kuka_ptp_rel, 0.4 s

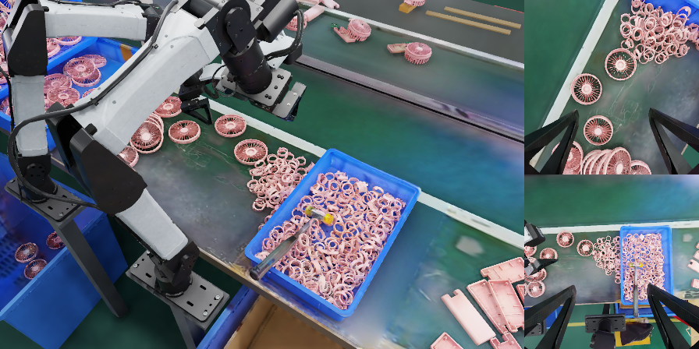R joints -13 77 99 -85 -6 -10, 270 -256 319, 46 -1 -89, -3 -100 -1, 98. L joints -27 109 92 -52 12 32, 375 -23 139, 20 -35 -92, -88 -48 -1, 98. Camera -215 -559 775, 55 36 -75, 55 -84 0

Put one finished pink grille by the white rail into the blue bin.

L: PTP_REL {A1 -2.42, A2 10.11, A3 9.77, A4 -1.80, A5 2.01, A6 5.43}
